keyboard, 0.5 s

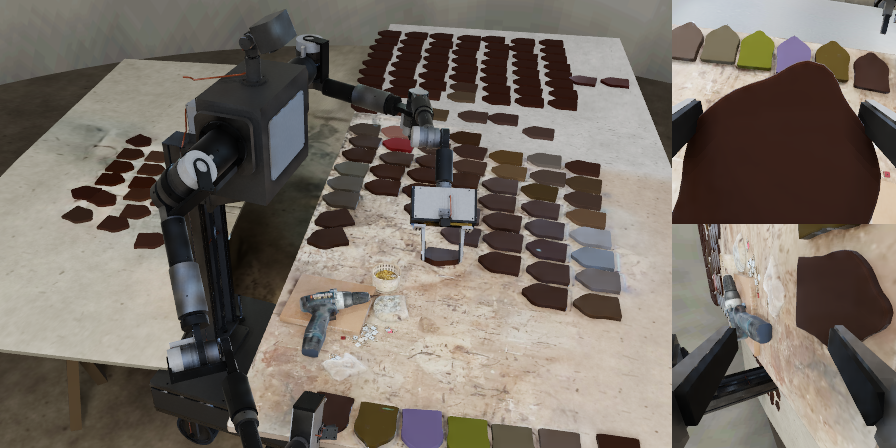R -32 1170 994, 23 45 86, -11 89 -43, 46. L 249 980 1298, -6 68 -73, -100 -2 5, 78. Camera 1267, 0 56 83, 100 0 0

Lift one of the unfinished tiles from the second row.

R> d16 r4 w2 k1 e1 x1 L> d1 x29
